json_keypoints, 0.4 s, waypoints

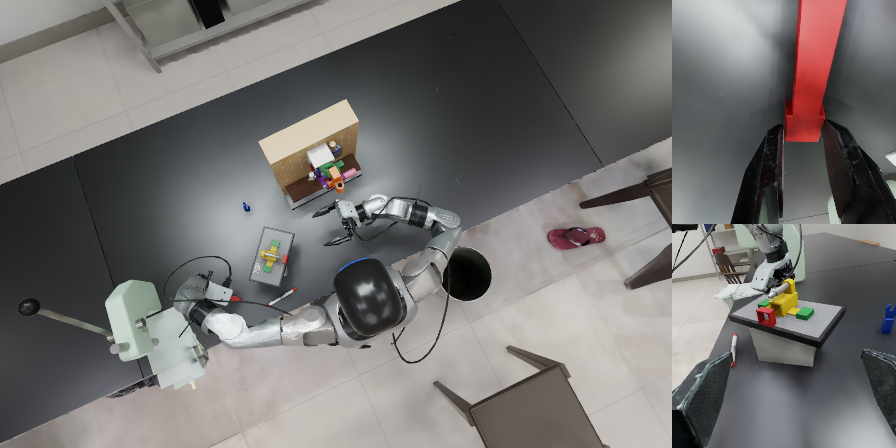R 237 24 130, 5 99 -12, 99 -7 -12, 82. L 251 412 18, 18 18 -97, -72 70 0, 21. Camera 17 69 1189, 20 -8 -98, -41 -91 -1
{"right": {"points": [230.7, -94.7, 144.3, 186.5, 27.6, 136.2, 287.2, 21.0, 124.0]}, "left": {"points": [230.2, 390.2, 133.9, 236.5, 426.6, 17.8, 266.1, 397.9, 17.8]}}

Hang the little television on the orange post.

{"right": {"points": [227.8, -86.5, 140.7, 189.7, 36.0, 118.0, 290.3, 27.2, 129.1]}, "left": {"points": [229.6, 390.4, 157.2, 238.7, 423.5, 41.3, 260.3, 402.7, 40.9]}}
